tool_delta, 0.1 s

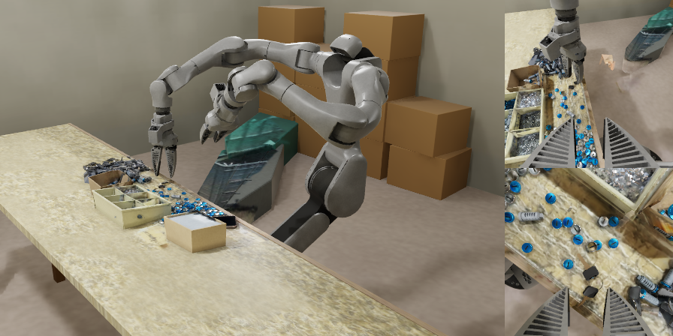R -343 745 1982, -3 100 -1, -97 -2 25, 51. L -144 533 1743, -35 69 63, 89 3 46, 39. Camera 797, 0 34 94, 100 0 0

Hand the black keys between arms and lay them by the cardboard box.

R499501504501499500499 L504495498500500501502
